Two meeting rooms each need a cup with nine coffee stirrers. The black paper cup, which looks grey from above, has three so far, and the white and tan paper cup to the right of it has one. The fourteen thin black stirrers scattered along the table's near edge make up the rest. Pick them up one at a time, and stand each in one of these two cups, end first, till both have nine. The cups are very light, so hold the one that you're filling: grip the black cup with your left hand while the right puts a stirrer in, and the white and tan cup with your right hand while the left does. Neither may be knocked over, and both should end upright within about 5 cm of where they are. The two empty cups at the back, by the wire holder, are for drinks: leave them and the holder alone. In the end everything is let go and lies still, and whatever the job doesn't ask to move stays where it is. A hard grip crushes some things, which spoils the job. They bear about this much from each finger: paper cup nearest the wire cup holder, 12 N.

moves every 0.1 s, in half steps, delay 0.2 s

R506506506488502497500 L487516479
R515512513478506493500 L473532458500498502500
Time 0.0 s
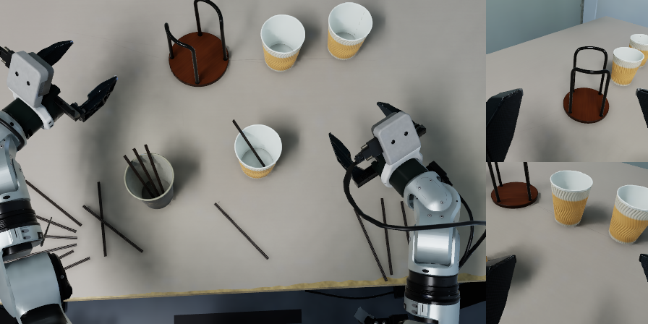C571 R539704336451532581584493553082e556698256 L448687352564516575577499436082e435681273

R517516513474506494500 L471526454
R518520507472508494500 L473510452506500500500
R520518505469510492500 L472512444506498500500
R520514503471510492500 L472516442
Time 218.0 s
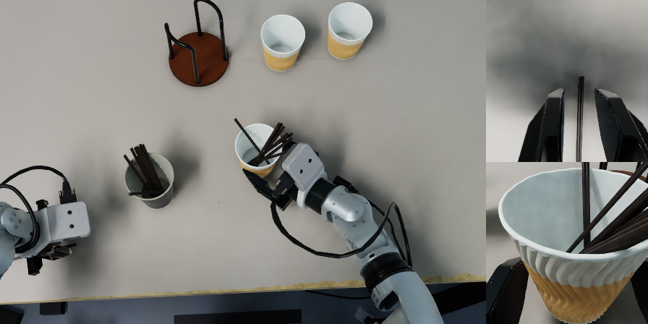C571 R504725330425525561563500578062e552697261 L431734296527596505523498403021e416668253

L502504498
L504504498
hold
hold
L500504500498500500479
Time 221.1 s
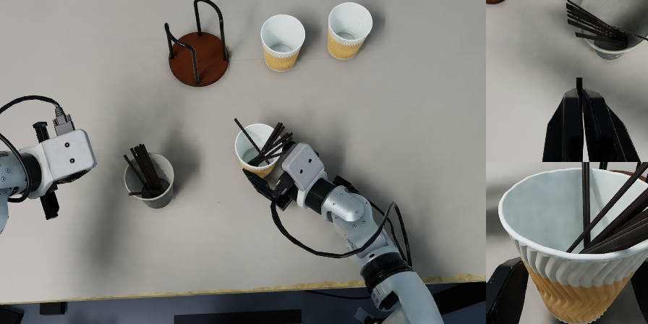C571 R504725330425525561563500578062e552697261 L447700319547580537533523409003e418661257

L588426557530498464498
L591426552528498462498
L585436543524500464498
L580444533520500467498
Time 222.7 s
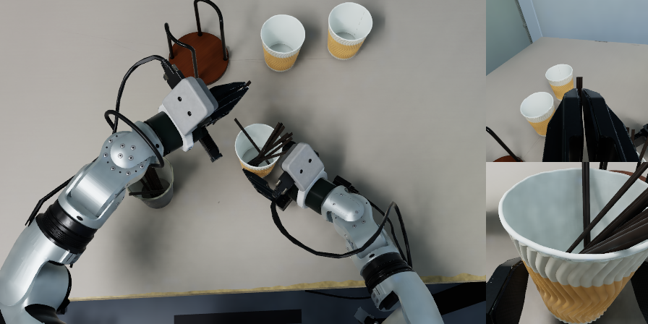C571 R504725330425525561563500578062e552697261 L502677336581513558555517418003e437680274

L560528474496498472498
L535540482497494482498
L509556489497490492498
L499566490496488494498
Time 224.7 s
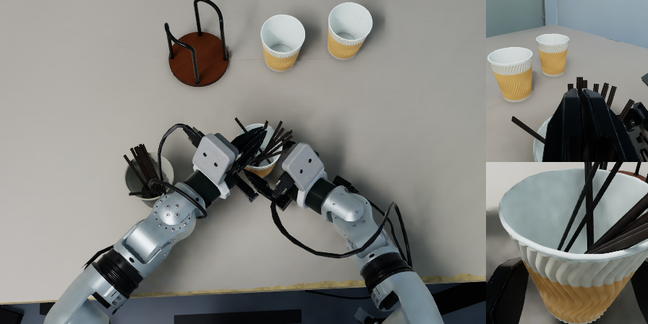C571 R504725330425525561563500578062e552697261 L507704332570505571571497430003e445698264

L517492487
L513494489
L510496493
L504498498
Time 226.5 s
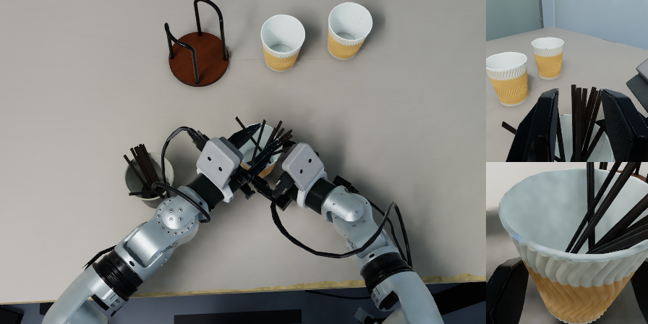C571 R504725330425525561563500578062e552697261 L507700330570505571571499430030e443697264

L476418463
L491460483
L498490498
L496494504
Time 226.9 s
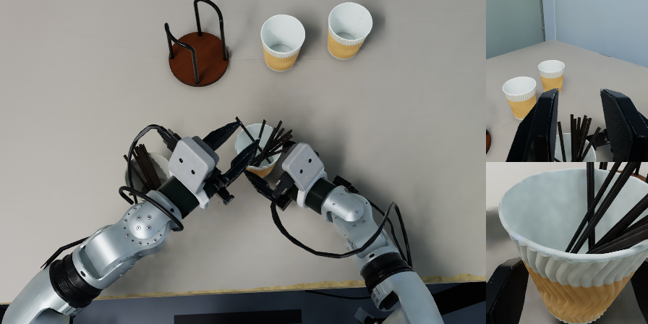C571 R504725330425525561563500578062e552697261 L502683323571505570570499429030e434692264

L496494504
L496496504
L496498504
L496498502
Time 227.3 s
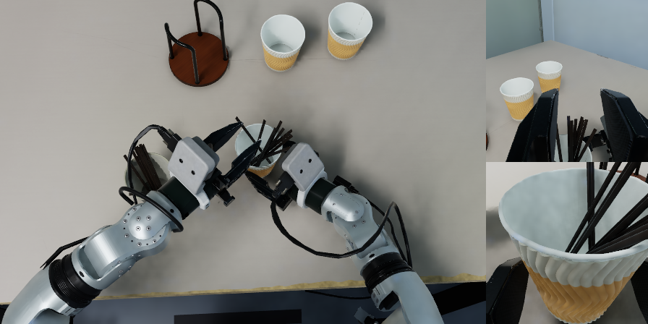C571 R504725330425525561563500578062e552697261 L502682323571504570570499429030e434692264

L498500502
hold
hold
hold
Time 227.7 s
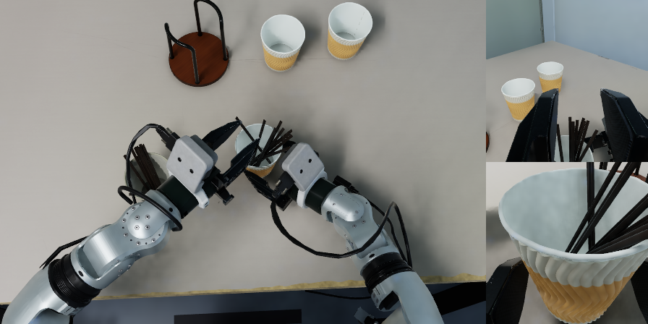C571 R504725330425525561563500578062e552697261 L501682323571504570571498429030e434692264

R498500500500500500521
R500500500500500500521
R498500500500500500513
R498500498
hold
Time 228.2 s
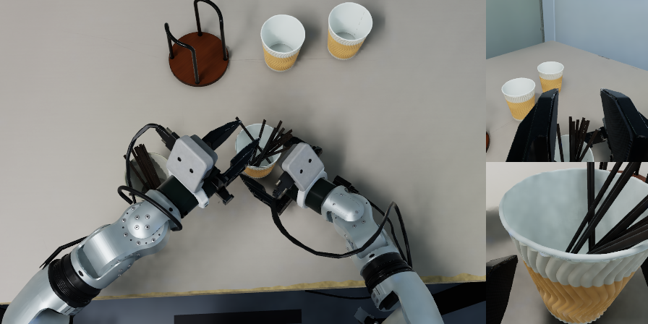C571 R504725330425525561563500578080e552697261 L501682323571504571571498429030e434692264

hold
hold
R523490483
R544480465
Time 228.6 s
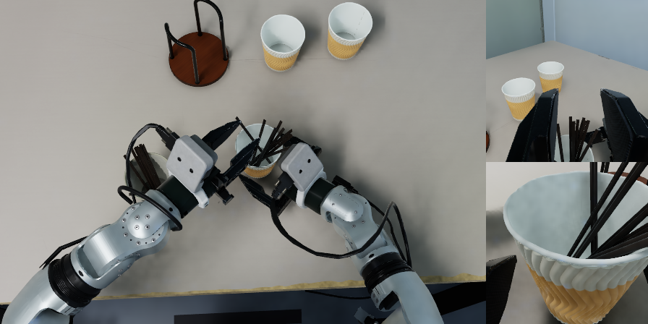C571 R504725330424525560563500578081e553696261 L501682323571504571571498429030e434692264

R553468459
R530468472
R525470478
R525476480
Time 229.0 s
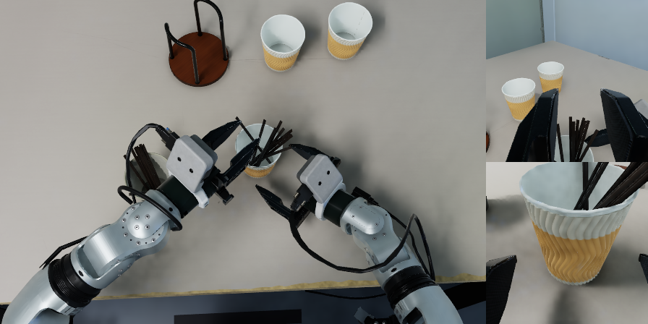C571 R511723324425527560563500578081e559694256 L501682323571504571571498429030e434692264

R529478480
R521480485
R519482487
R517484491
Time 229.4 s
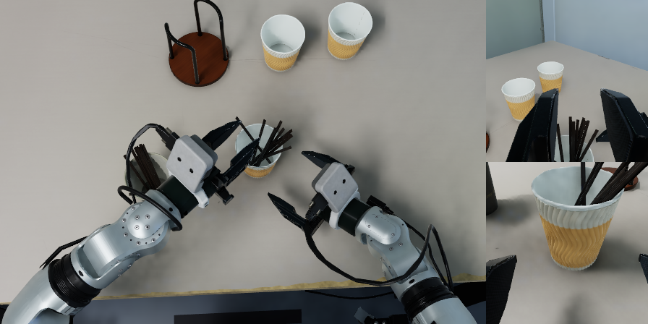C571 R515720320425527560563500578081e564691252 L501682323571504571571498429030e434692264

R515484491
R516486493
R515488491
R516488493
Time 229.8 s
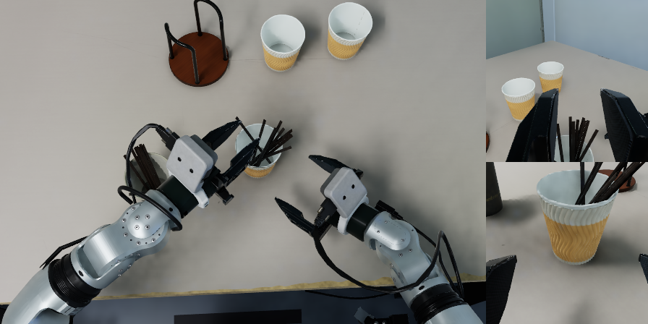C571 R518718318425526560563500578081e566690250 L501682323571504571571498429030e434692264

R510490495
R508492499
R506494502
R506496502
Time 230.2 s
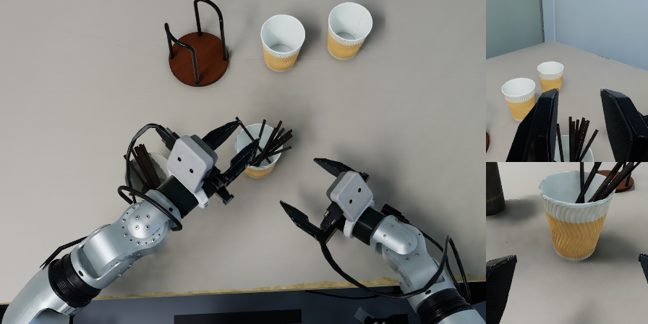C571 R519717317425526560562501578081e567689248 L501682323571504571571498429030e434692264

R506496502
R506496502
R504496502
hold
hold
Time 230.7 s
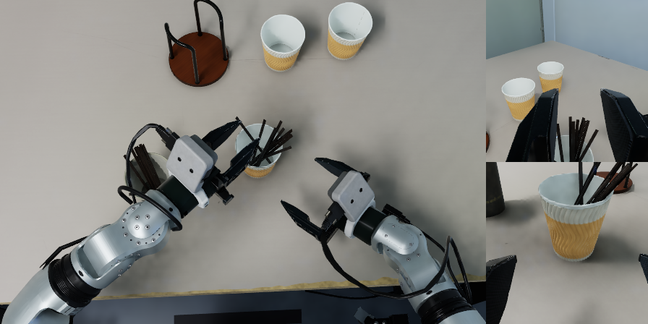C571 R520717317425526561563501578081e567688248 L501682323571504571571498429030e434692264

hold
hold
hold
hold
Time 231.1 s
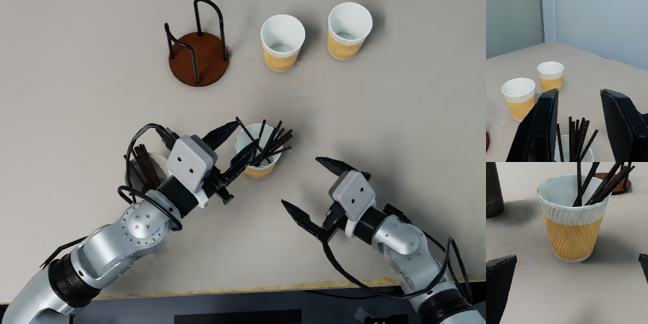C571 R520717317425525561563501578081e567688248 L501682323571504571571498429030e434692264

hold
hold
hold
hold
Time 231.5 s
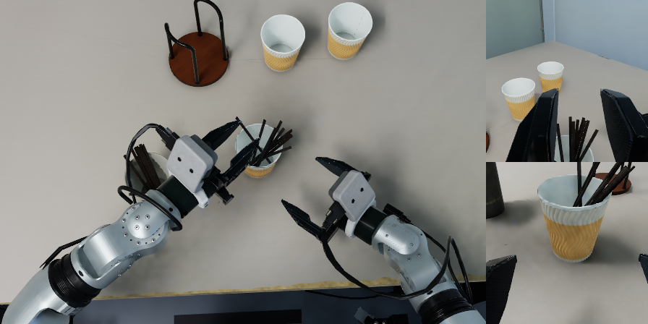C571 R520717317425525561563501578081e567688248 L501682323571504571571498429030e434692264

hold
hold
hold
hold
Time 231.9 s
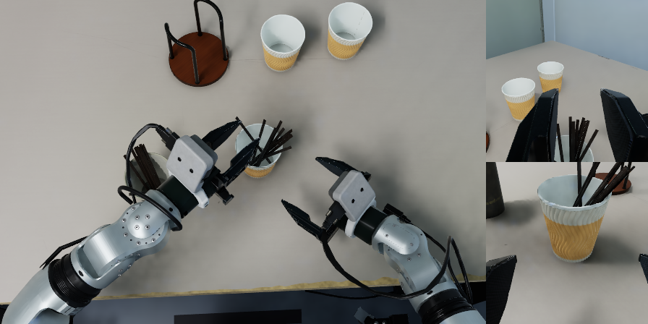C571 R520717317425525561563501578081e567688248 L501682323571504571571498429030e434692264

done
